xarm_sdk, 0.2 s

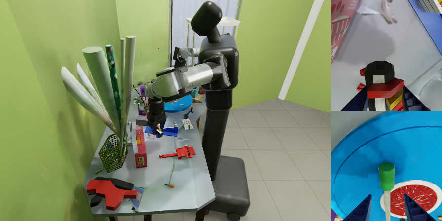R 279 -323 115, 13 19 -97, -80 60 0, 43. L 282 245 107, -1 0 -100, -58 -82 0, 42. Camera 58 1124 886, 17 -81 -57, -98 -20 0
right.set_servo_cartesian([279.0, -322.8, 114.9, 179.7, 13.2, -127.1])
right.set_gripper_position(357)
left.set_servo_cartesian([281.8, 245.1, 107.0, 179.9, 0.3, -35.4])
left.set_gripper_position(344)

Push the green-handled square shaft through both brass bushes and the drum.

right.set_servo_cartesian([280.0, -322.7, 111.0, 179.6, 13.1, -127.1])
right.set_gripper_position(365)
left.set_servo_cartesian([282.1, 244.9, 107.1, 179.9, 0.4, -35.4])
left.set_gripper_position(0)
